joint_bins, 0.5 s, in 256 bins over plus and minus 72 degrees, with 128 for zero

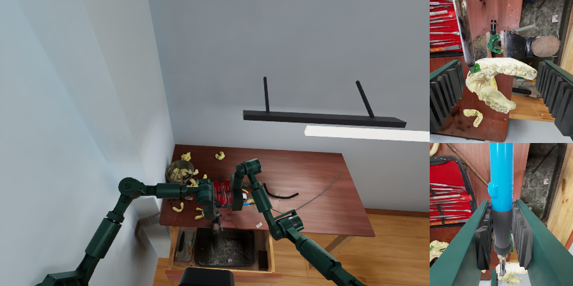R joints -30 102 86 -54 -1 113 111, 496 -85 178, 0 2 -100, -99 -11 0, 17. L joints -19 94 -166 66 71 76 3, 463 24 162, 10 -10 -99, -99 -9 -9, 61. Camera -77 -17 1253, 68 4 -73, 7 -100 1

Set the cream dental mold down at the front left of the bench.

122 118 128 107 134 142 122 0 125 129 134 129 123 123 128 154
